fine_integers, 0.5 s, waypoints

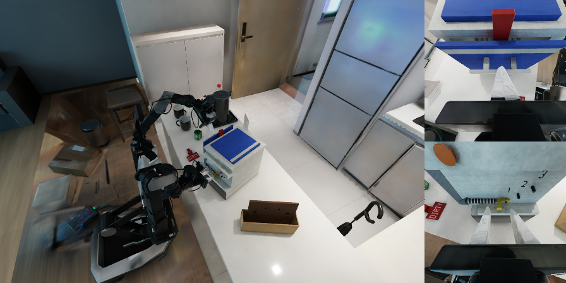R 317 -214 146, 86 29 -42, 32 -95 1, 40. L 434 10 243, 26 -78 -57, -95 -31 0, 0. Camera 87 -825 1055, 27 66 -70, 93 -38 0
31707,-21357,14563,-24799,-4118,-15907,4011,43369,994,24275,19347,-14000,10132,0

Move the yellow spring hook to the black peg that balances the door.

34412,-20657,11930,-24868,-4242,-15749,4024,43368,992,24271,19348,-14000,10131,0
